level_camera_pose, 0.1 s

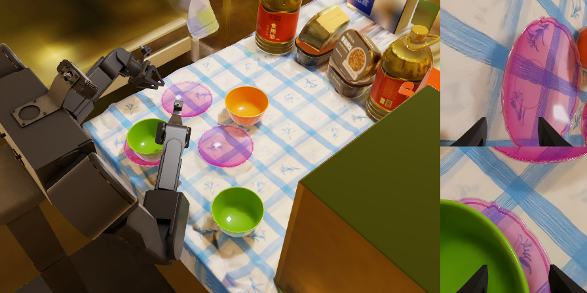R -147 1105 947, -15 77 62, 98 22 -3, 46. L -209 1099 1177, 74 67 -2, 62 -69 -36, 40. Camera 1169, 1 77 63, 100 -1 0
R463776487485577562598522497046 L448775544574567498562431464040

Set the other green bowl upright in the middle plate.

L448775544574567498562431464039
